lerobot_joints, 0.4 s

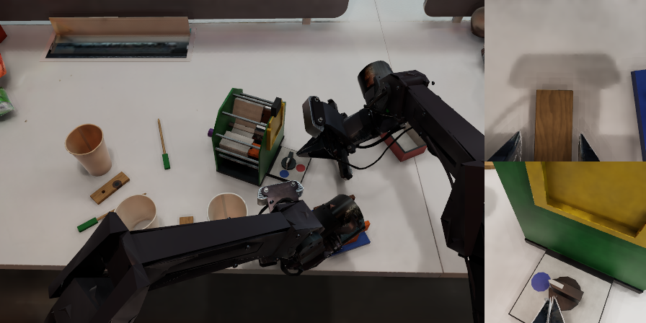R joints 10 141 123 -61 -52 -77, 479 -72 60, -5 79 -61, 100 6 -1, 0. L joints -56 124 92 -46 -27 -66, 313 -32 18, 45 9 -89, 22 -98 1, 37. Camera 8 8 711, 57 5 -82, 4 -100 -4
{"right_j1.pos": 10.5, "right_j2.pos": 141.1, "right_j3.pos": 123.4, "right_j4.pos": -61.0, "right_j5.pos": -52.2, "right_j6.pos": -77.4, "right_grip.pos": 0, "left_j1.pos": -55.6, "left_j2.pos": 124.2, "left_j3.pos": 92.3, "left_j4.pos": -46.3, "left_j5.pos": -27.2, "left_j6.pos": -66.1, "left_grip.pos": 42}

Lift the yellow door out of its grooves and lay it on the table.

{"right_j1.pos": 9.8, "right_j2.pos": 141.1, "right_j3.pos": 125.6, "right_j4.pos": -63.9, "right_j5.pos": -52.3, "right_j6.pos": -78.4, "right_grip.pos": 0, "left_j1.pos": -55.6, "left_j2.pos": 124.2, "left_j3.pos": 92.3, "left_j4.pos": -46.3, "left_j5.pos": -27.2, "left_j6.pos": -66.1, "left_grip.pos": 43}
